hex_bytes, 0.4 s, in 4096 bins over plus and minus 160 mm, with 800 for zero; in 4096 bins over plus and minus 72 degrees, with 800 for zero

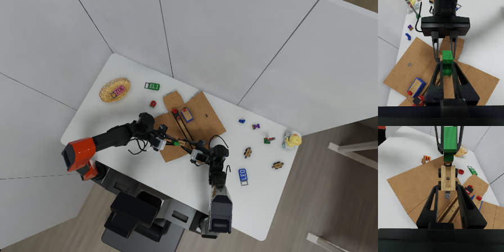R -22 956 114, -86 17 47, 40 -33 85, 29. L -66 909 116, 83 52 -19, -40 33 -85, 13. Camera 1103, 0 98 20, 100 0 0

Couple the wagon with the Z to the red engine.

800800800800800800CEC7FD7FF804800800800FE7
